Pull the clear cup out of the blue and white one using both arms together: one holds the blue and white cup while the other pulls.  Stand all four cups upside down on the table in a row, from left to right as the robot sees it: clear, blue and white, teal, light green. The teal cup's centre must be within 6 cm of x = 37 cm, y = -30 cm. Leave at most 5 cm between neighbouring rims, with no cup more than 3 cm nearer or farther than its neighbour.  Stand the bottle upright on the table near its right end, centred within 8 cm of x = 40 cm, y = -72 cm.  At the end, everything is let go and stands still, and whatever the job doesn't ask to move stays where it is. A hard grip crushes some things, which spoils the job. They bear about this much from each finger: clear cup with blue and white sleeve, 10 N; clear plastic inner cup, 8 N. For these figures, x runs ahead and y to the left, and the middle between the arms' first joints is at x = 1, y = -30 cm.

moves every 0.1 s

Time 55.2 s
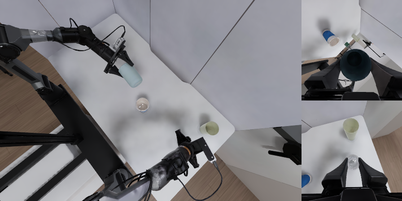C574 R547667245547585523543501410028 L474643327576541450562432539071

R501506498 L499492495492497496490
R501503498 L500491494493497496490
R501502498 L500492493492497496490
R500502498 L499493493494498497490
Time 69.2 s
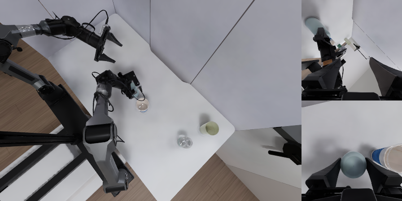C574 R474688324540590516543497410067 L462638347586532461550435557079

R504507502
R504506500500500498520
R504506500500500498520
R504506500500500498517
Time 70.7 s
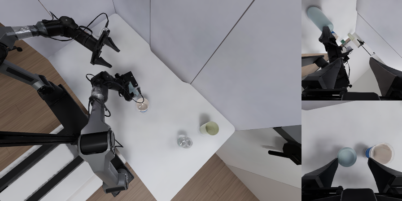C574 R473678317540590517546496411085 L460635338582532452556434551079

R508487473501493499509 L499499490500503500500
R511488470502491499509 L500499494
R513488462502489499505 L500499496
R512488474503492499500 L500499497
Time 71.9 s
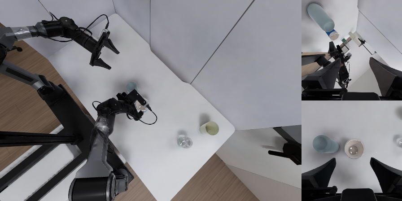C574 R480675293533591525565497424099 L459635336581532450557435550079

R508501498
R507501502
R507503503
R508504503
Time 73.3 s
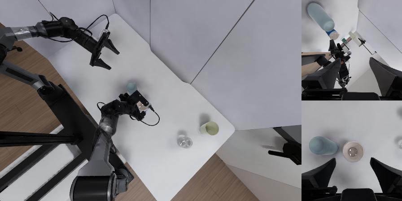C574 R483677294533590527566498425099 L459635336580532450557435550079

R502501500
hold
hold
hold
R504507502
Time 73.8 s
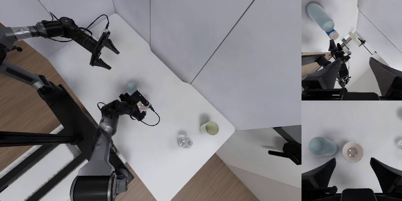C574 R483677294534590528566498425099 L459635336580532450557434550079

R508514504
R512523507
R514529509
R512528510
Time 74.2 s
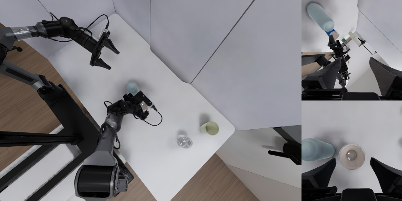C574 R487685296534590527566498425099 L459635336580532450557434550079

R510525510
R508520508
R507517507
R504510505501500500495
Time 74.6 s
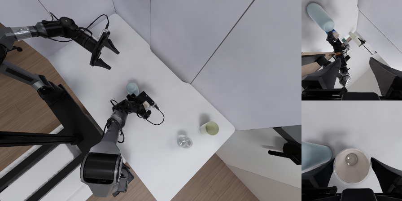C574 R490692298534590527566498425098 L459635336580532450557434550079

R502504503500500500495
R500500501500500500495
R500499500500500500495
R500499501501500501495
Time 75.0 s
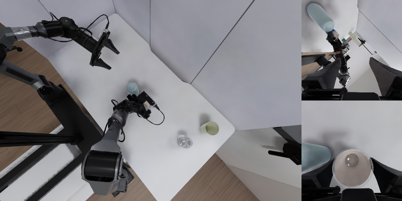C574 R490693298534590527566498425091 L459635336580532450557434550079

R500499501501500501495
R500499500500500500495
R500499500500500500495
R500499500500500500495
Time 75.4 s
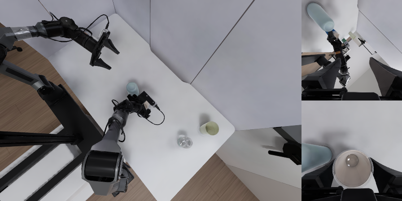C574 R490693299534590528566498425084 L459635336580532450557434550079

R500499499500500500495
R500499499500500500495
R500499499500500500495
R500499500500500500495
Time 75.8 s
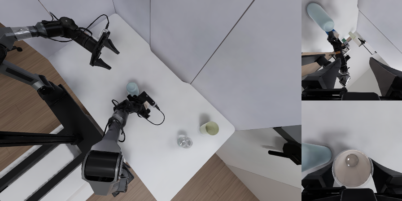C574 R490693298534590528566498425077 L459635336580532450557434550079

R500498500500500500495
R500498500500500500495
R500499500500500500495
R500499500500500500495
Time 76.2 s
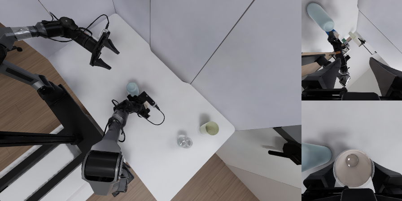C574 R490693298534590528566498425072 L459635336580532450557434550079

R500499500500500500495
R500498500500500500495
R500498500500500500509
hold
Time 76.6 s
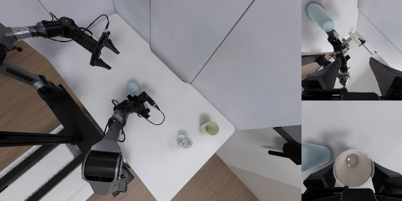C574 R490693298534590528566498425072 L459635336580532450557434550079

hold
R500488500
R500477500
R499462503502502504500
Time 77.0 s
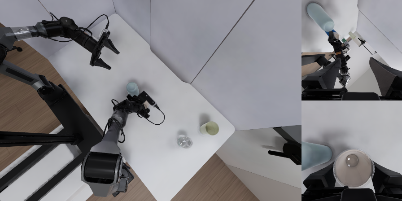C574 R490691298533591527567498426072 L459635336580532450557434550079

R498450505504504507500
R496445508506506512500
R494446509508508517500
R493451510509508520500
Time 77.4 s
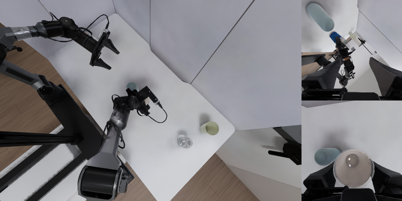C574 R489675301523592531560512421072 L459635336580532450557434550079

R491456510509508521500
R490461510509508521500
R490463510510509521500
R490466511510509521500
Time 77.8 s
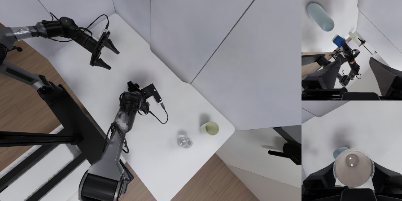C574 R487665304505592538546532417072 L459635336581532450557434550079

R490467512510508521500
R490468512510508521500
R490469512511508522500
R490471512511508522500
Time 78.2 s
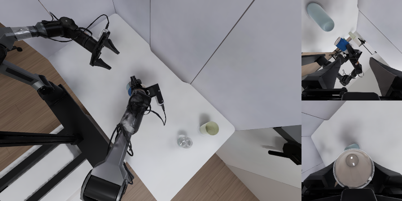C574 R485658308489587547528548417072 L459635336581532450557434550079

R490471512511508521500
R490472512511508521500
R491473512512508521500
R491474512512508521500
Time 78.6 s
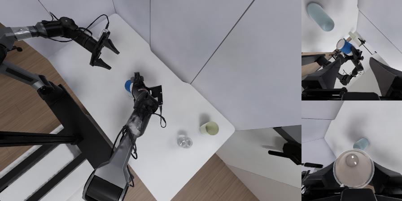C574 R483652312475578558506561421072 L459635336581532450557434550079

R491476512512508521500
R491479511511509521500
R492480511511509521500
R493481512511510521500
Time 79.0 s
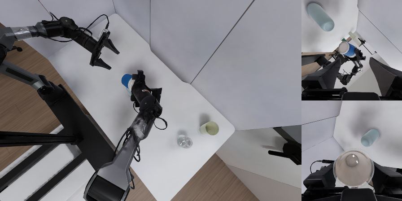C574 R480647315465564568483567428072 L459635336581532450557434550079

R494481512512510520500
R494483511511510519500
R495484510511509518500
R497486508509507514500
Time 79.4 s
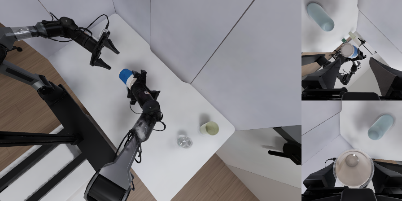C574 R478645318460549577461568437072 L459635336581532450557434550079

R497487508509507514500
R497488508509507515500
R498491507507505511500
R498492506506504509500
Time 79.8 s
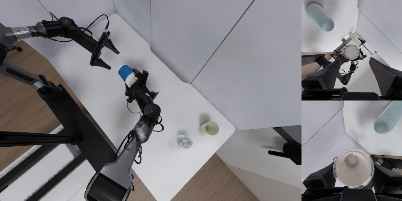C574 R477642320461538584448566446072 L459635336581532450557434550079

R499494505505504507500
R499497503503503506500
R499498503502502503500
R499498502
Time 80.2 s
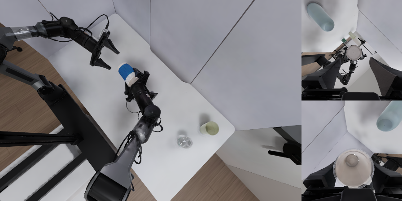C574 R477642321462534586444565449072 L459635336581532450557434550079

R499498502
R499499501
R499498501
R499498501
R499498501
R499498501 L508504494
R499498501 L517508488
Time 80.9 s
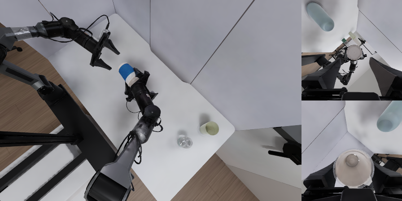C574 R478642321462534586444565450072 L460635335580532450557434549079

R498498501 L526512483
R498498501 L531515482
R499498501 L529514486
L525511489
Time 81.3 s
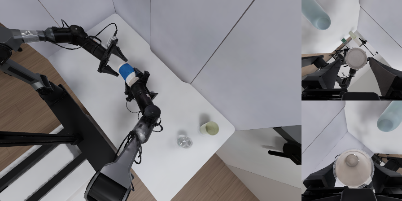C574 R478642321462534586443565450072 L469639328580533450557435549079

L515507495501500500495
R499499501 L508505498501500500495
R499499501 L503503500500500500495
L502503501500500500495
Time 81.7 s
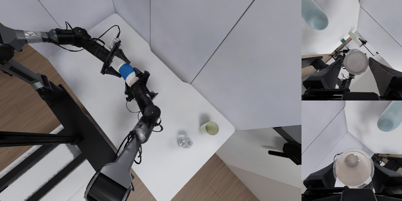C574 R478642321462533586443565450072 L471640327580533450557434549073

L502503501500500500495
L502503501500500500495
L502503501500500500495
L501503501500500500495
